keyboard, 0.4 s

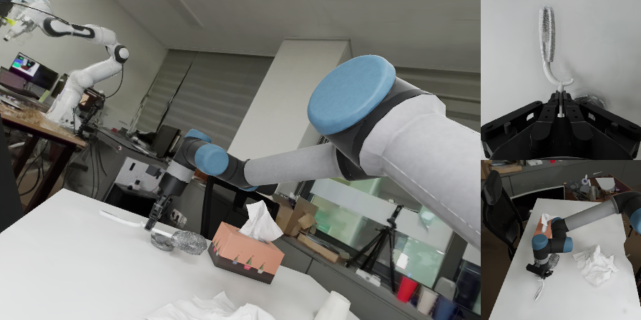R -174 236 705, -3 100 -1, -12 1 99, 4. Camera 300, -3 -7 100, 89 -45 0

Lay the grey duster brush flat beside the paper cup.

> d3 r14 s4 x4
